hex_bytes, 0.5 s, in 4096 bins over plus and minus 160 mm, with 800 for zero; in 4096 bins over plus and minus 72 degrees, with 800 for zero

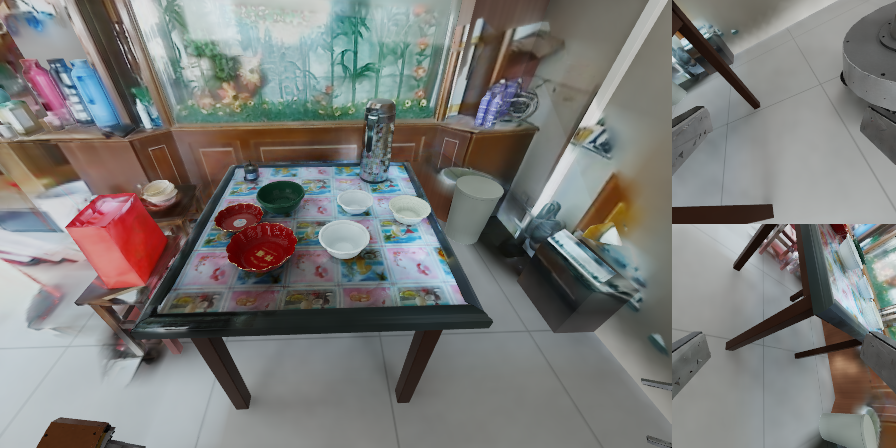R 543 533 157, -71 49 51, 3 -71 71, 84. L -394 687 95, 88 48 3, -17 35 -92, 84. Base. Camera 597, 0 62 78, 100 0 0

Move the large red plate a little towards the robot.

9EDC3B9F89399585ED00E9D948D8DE6F76FEA5175F800800800
